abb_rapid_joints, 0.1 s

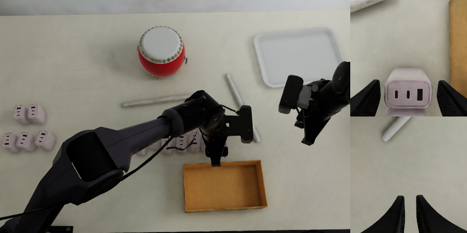R joints -12 100 -65 9 60 -79, 319 -303 128, 3 10 -99, 94 -33 0, 11. L joints -55 132 -103 -10 52 41, 281 -113 48, 1 -27 -96, -100 -3 0, 60. Camera 17 -13 858, 38 3 -93, 5 -100 -1
T_ROB_R: MoveAbsJ [-12.2,99.8,-64.6,8.6,59.9,-78.8], vmax, fine, tool0;
T_ROB_R: g_MoveTo 11.2;
T_ROB_L: MoveAbsJ [-54.8,132.5,-103.1,-9.5,52.3,41.5], vmax, fine, tool0;
T_ROB_L: g_MoveTo 59.6;

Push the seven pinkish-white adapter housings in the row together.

T_ROB_R: MoveAbsJ [-8.9,98.6,-61.4,14.8,58.0,-87.7], vmax, fine, tool0;
T_ROB_L: MoveAbsJ [-54.1,129.8,-105.1,-9.0,56.7,40.7], vmax, fine, tool0;
T_ROB_L: g_MoveTo 62.0;
